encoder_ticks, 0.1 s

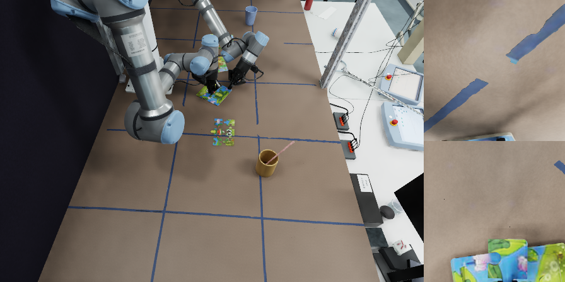R joints 23 -62 102 -90 105 202, 345 -144 45, 0 0 -100, -77 64 0, 12. L joints -36 -162 -18 -152 -152 239, 450 -77 19, -49 -43 -76, 66 -75 0, 0. Camera 408 -1134 1004, -3 57 -82, 100 5 0
2314,1343,3211,1028,3242,4349,12,1643,200,1844,314,321,4762,0

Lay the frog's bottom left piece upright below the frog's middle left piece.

2315,1343,3210,1029,3243,4365,0,1644,202,1845,316,322,4763,0
